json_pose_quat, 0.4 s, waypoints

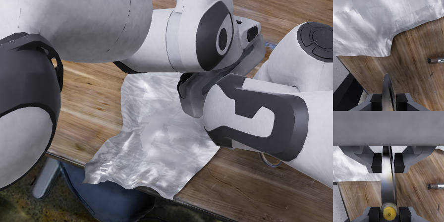R 456 -40 178, 7 16 -98, 91 -42 0, 21. L 478 13 179, -18 -38 -91, 91 -42 -1, 15. Camera 51 -12 889, 44 16 -88, 34 -94 0
{"right": {"position": [0.456, -0.040, 0.178], "rotation": [0.049, -0.840, -0.536, -0.074], "gripper": 0.021}, "left": {"position": [0.478, 0.013, 0.179], "rotation": [0.113, 0.823, 0.526, -0.182], "gripper": 0.015}}

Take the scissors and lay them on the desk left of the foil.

{"right": {"position": [0.456, -0.039, 0.178], "rotation": [0.049, -0.840, -0.535, -0.073], "gripper": 0.045}, "left": {"position": [0.479, 0.013, 0.181], "rotation": [0.114, 0.822, 0.529, -0.181], "gripper": 0.000}}
